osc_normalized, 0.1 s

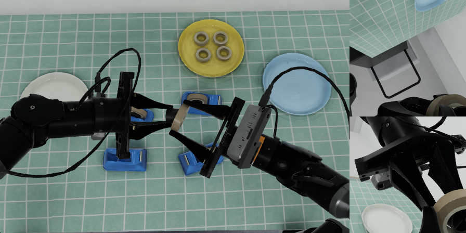R 210 -39 282, 46 89 3, 83 -44 34, 51. L 222 -1 277, 13 -92 -38, 87 -8 48, 25. Camera -1 0 858, 35 -3 -93, -3 -100 3

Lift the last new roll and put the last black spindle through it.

[-0.002, 0.005, -0.006, 0.000, 0.000, 0.000, 0.12, 0.002, 0.003, -0.003, 0.010, -0.061, -0.020, 0.57]
